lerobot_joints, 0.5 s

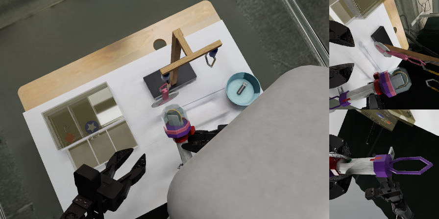R joints 4 -34 64 -72 101 24 -66, 183 -5 217, 32 91 27, -59 -3 81, 30. L joints 39 70 -21 -129 43 6 -4, 211 122 215, 38 -71 -59, -74 -62 27, 33. Camera 157 65 1023, 16 -8 -98, -44 -90 0
{"right_j1.pos": 3.6, "right_j2.pos": -34.2, "right_j3.pos": 64.0, "right_j4.pos": -71.6, "right_j5.pos": 100.5, "right_j6.pos": 24.3, "right_j7.pos": -66.1, "right_grip.pos": 32, "left_j1.pos": 38.9, "left_j2.pos": 70.4, "left_j3.pos": -21.2, "left_j4.pos": -128.7, "left_j5.pos": 43.3, "left_j6.pos": 5.8, "left_j7.pos": -4.0, "left_grip.pos": 36}

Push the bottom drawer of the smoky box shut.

{"right_j1.pos": 5.2, "right_j2.pos": -30.6, "right_j3.pos": 63.9, "right_j4.pos": -69.3, "right_j5.pos": 91.5, "right_j6.pos": 16.3, "right_j7.pos": -67.1, "right_grip.pos": 0, "left_j1.pos": 42.4, "left_j2.pos": 60.0, "left_j3.pos": -24.5, "left_j4.pos": -121.4, "left_j5.pos": 37.6, "left_j6.pos": 1.4, "left_j7.pos": 6.1, "left_grip.pos": 18}
